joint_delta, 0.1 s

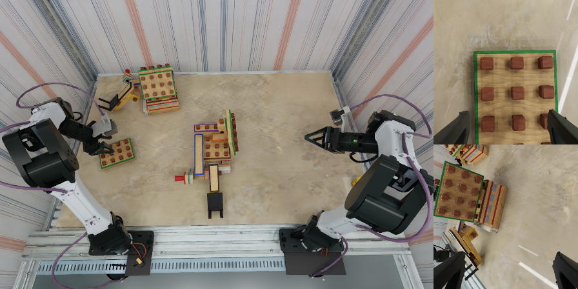R joints -31 87 65 -75 -58 -39, 275 -309 181, 39 76 -52, 24 -63 -74, 69. L joints 27 115 84 -66 27 98, 340 395 64, 12 -45 -89, -94 -35 5, 62. Camera -113 -6 845, 49 0 -87, -2 -100 -1

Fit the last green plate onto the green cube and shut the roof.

R500500500500500500501 L516477491500522515501
